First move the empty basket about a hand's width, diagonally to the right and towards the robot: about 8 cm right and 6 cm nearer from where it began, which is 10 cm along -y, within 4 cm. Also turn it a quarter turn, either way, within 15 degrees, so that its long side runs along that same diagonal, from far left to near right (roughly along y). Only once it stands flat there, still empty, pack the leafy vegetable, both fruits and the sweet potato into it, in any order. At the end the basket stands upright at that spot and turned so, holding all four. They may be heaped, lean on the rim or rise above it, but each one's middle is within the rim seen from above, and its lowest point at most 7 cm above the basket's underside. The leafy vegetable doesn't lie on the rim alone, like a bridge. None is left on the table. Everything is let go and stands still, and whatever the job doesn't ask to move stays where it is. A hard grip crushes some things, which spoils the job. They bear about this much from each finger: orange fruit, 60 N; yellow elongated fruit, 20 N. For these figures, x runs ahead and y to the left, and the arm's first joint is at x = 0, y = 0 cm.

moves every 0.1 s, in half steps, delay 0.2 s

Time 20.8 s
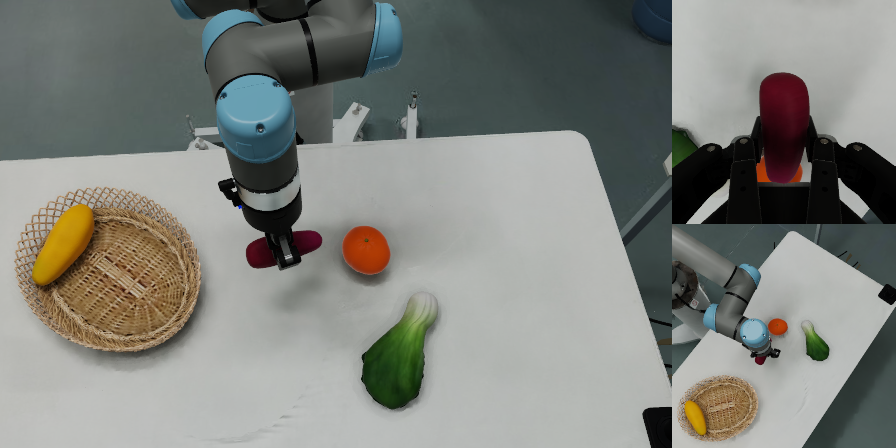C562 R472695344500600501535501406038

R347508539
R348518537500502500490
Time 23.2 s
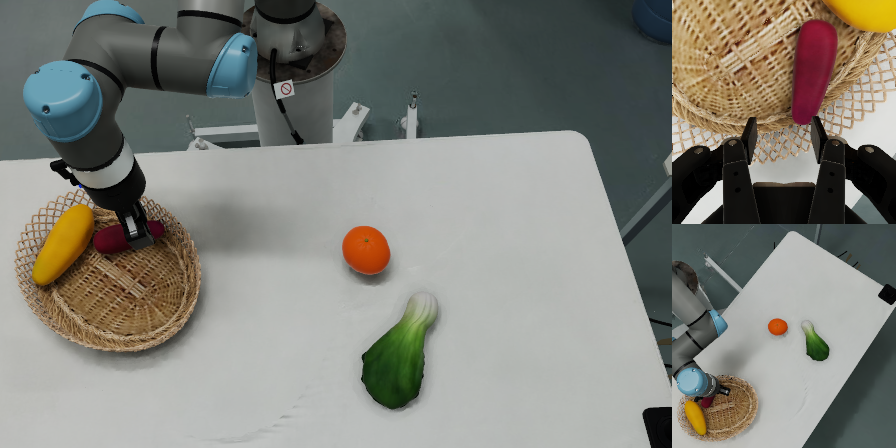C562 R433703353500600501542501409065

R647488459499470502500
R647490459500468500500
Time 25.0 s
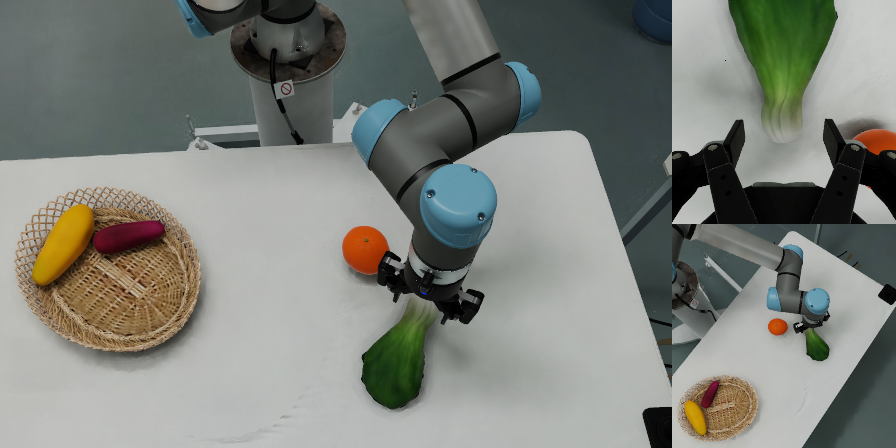C562 R530708325500600500589500454072

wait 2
R502516501
R502530501
R500550500
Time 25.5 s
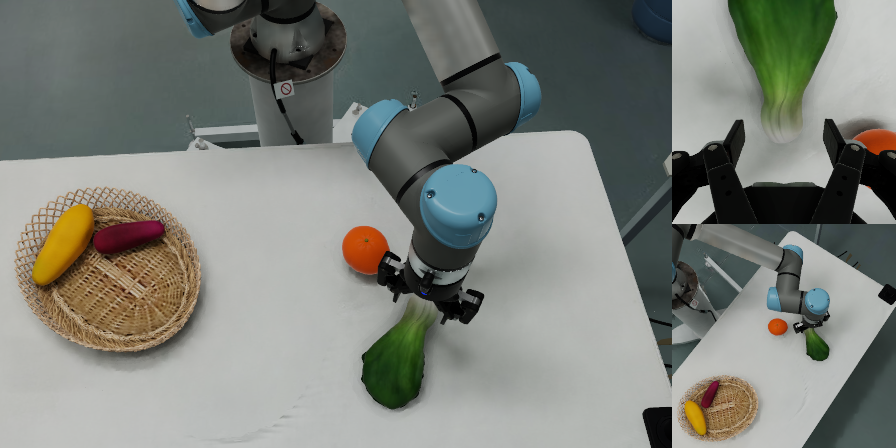C562 R530709325500600500589500454072

R500560500
R500552500
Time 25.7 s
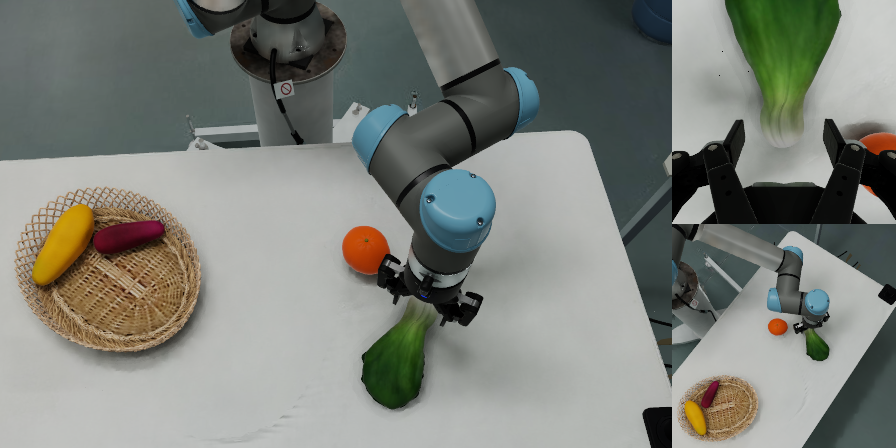C562 R530712325500600500589500454072

R499536502
R499516502500500500460
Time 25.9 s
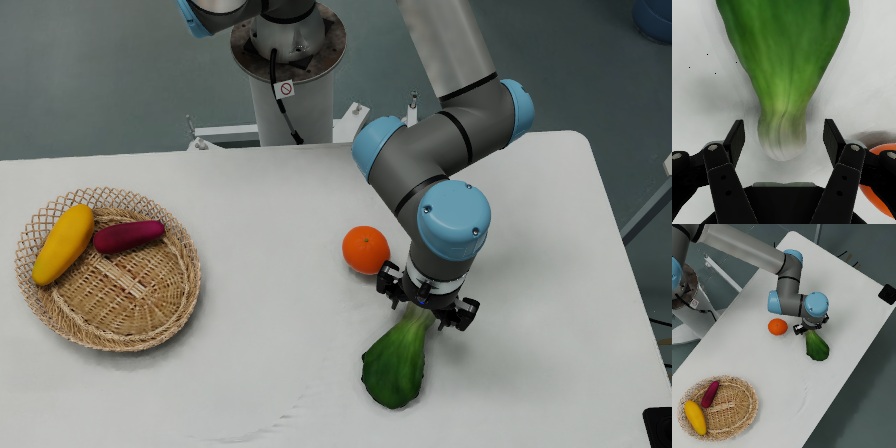C562 R530718325500600500589500454072

R499508502500500500460
R500500500500500500461
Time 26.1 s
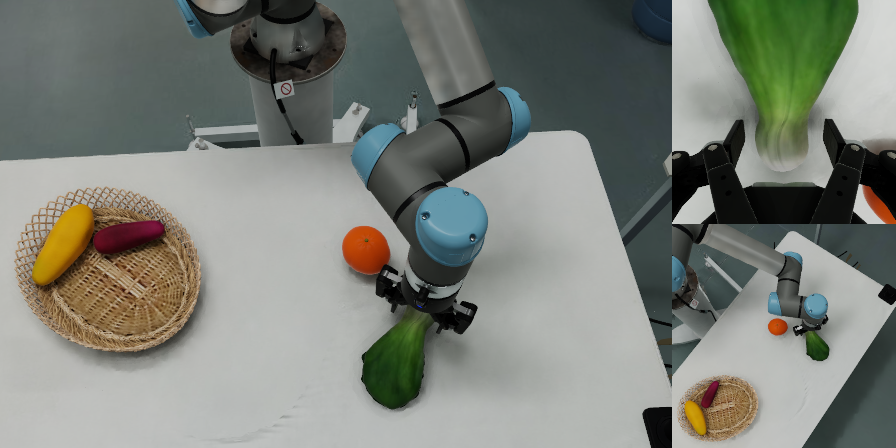C562 R530720325500600500589500454071

R500500500500500500479
R500500500500500500485
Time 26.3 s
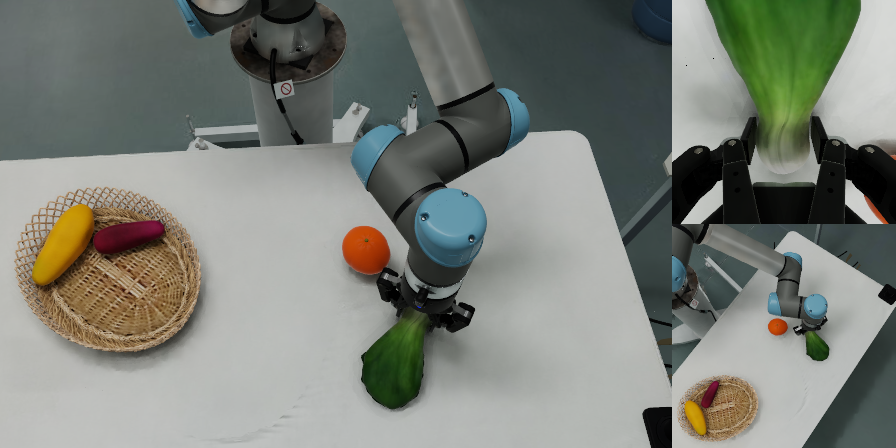C562 R530720325500600500589500454048

R500500500500500500485
R487470503500500500485
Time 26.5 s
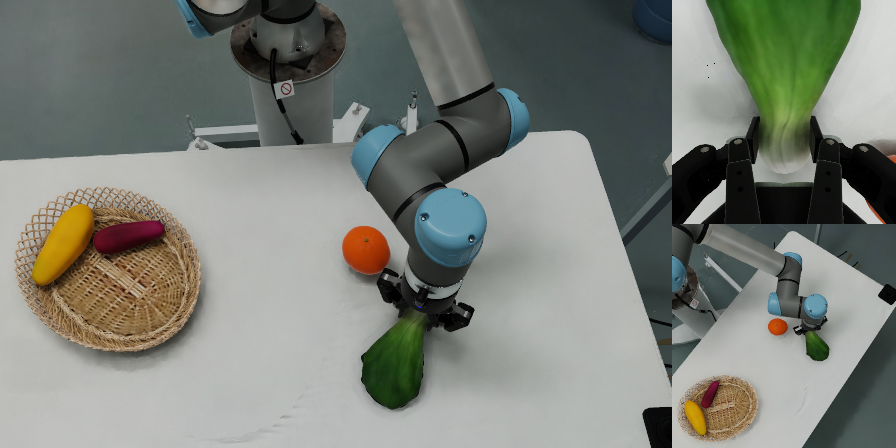C562 R530720325500600500589500454045

R473440504
R450424507500504500490
R437432510500508500490
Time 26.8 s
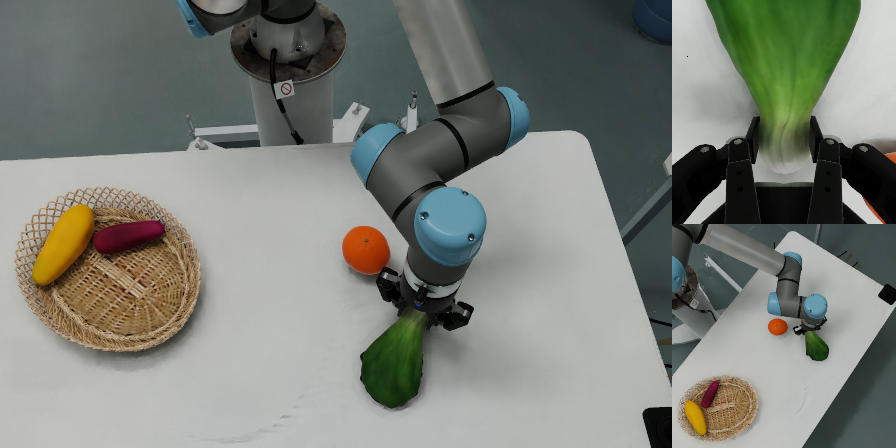C562 R528716326499600500589501454045

R454462508500508500490
R480484502
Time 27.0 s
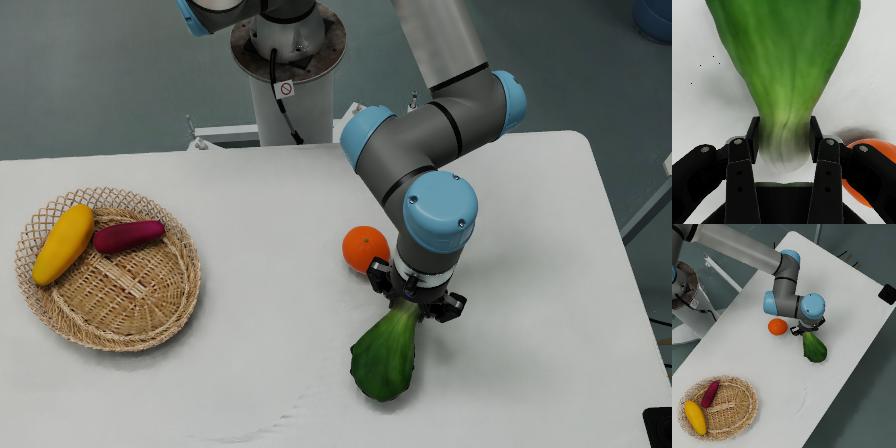C562 R523710327499600500588501453045

R498498499
hold
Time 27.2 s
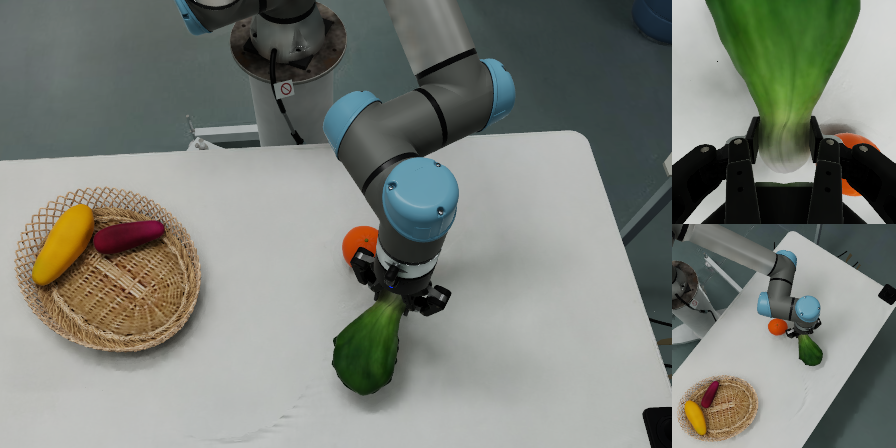C562 R520708327499600500587501451045

R483490501498502499490
R466482506498506499490
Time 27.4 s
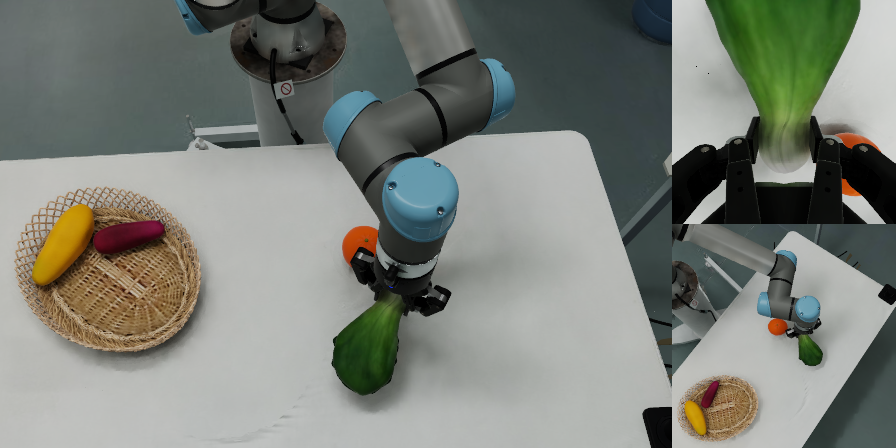C562 R520708327499600500587501451045

R423466514500514500490
R392456519500522500490
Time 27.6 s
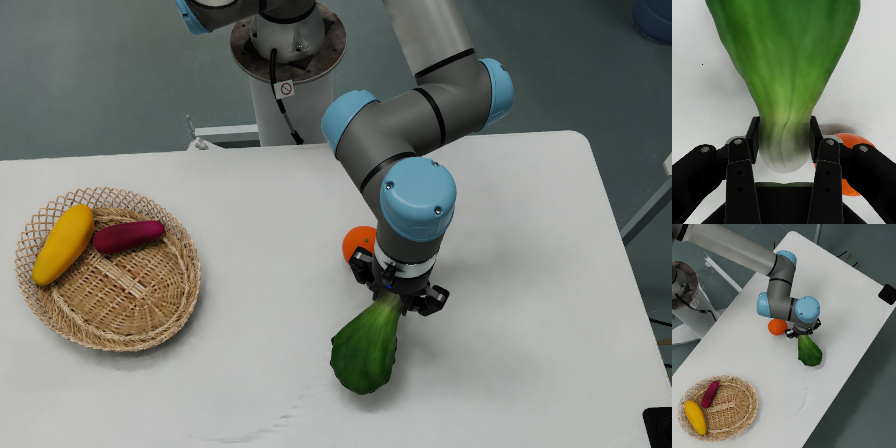C562 R518707327500600500587500450045

R364454524500530500490
R362458525498532499490
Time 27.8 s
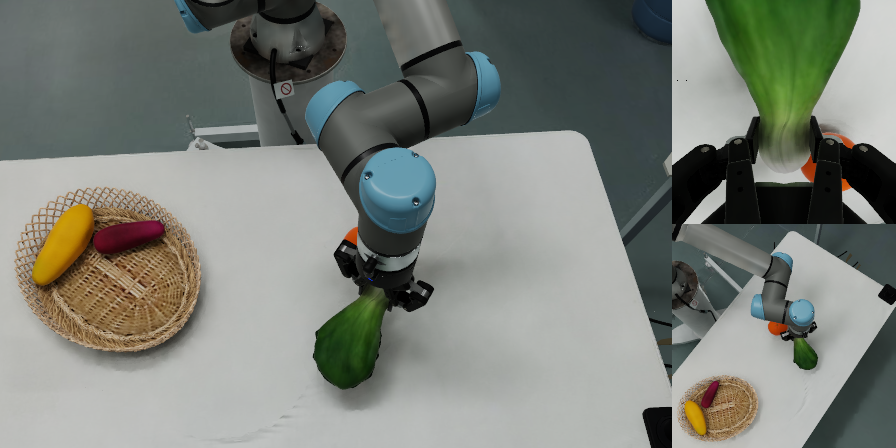C562 R509703329499600501583501444045

R358466527500534500490
R356468525500534500490
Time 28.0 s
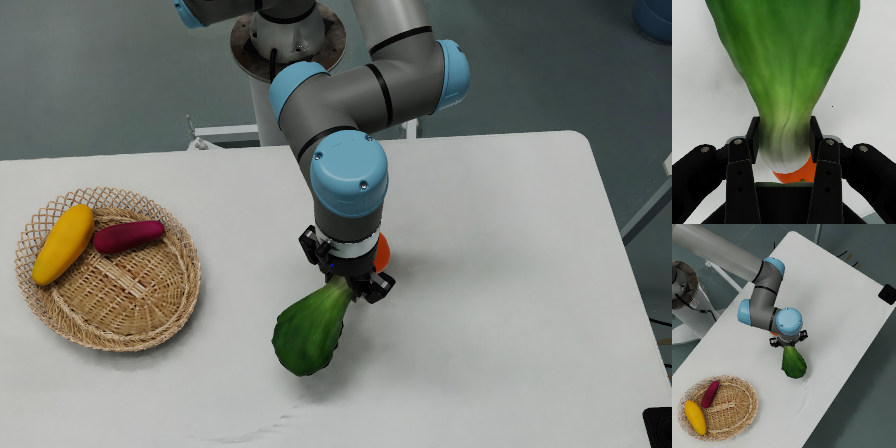C562 R499700331500600500579501438045

R356474525500536500490
R356478525500536500490
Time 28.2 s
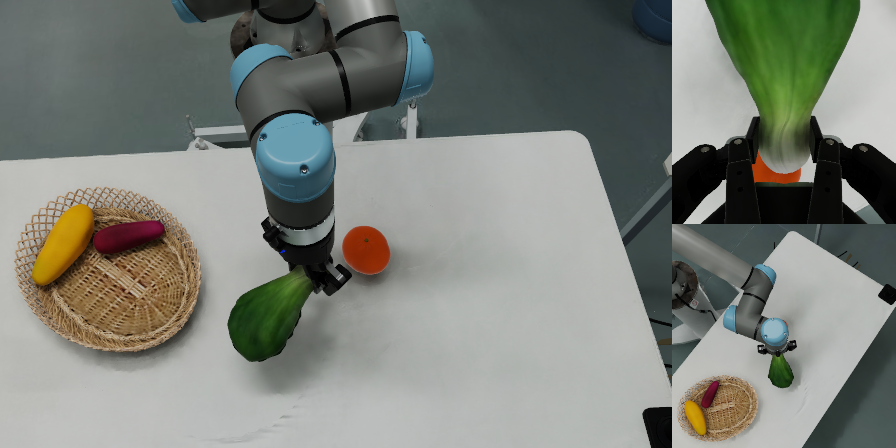C562 R486697333500600500572500430045

R355488527500534500490
R355494527500532500490
